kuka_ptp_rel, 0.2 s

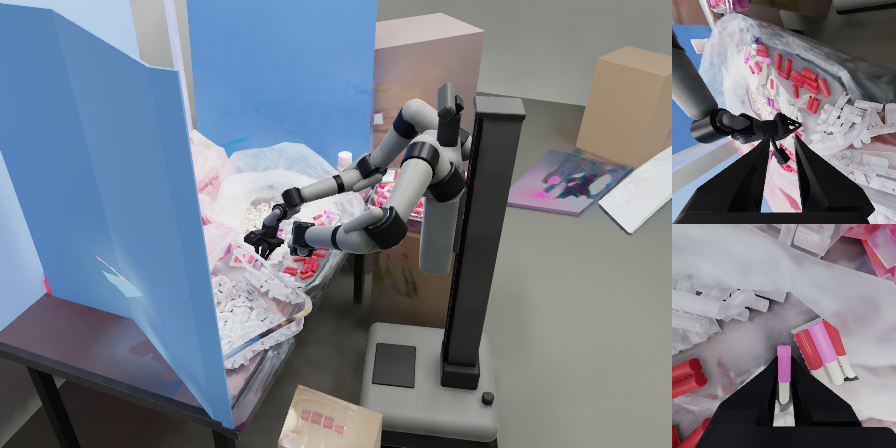R joints -27 9 -36 -74 -20 46 -48, 557 -17 14, 24 35 -91, 90 -43 7, 14. L joints -53 63 -70 -107 -55 -34 -3, 393 81 178, 20 -73 -66, 0 67 -74, 30. Camera 78 1514 1246, 12 -82 -56, -99 -14 0

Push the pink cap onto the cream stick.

R: PTP_REL {A1 -0.26, A2 0.83, A3 -0.35, A4 -1.94, A5 0.41, A6 1.40, A7 -0.48}
R: GRIP(0.0)
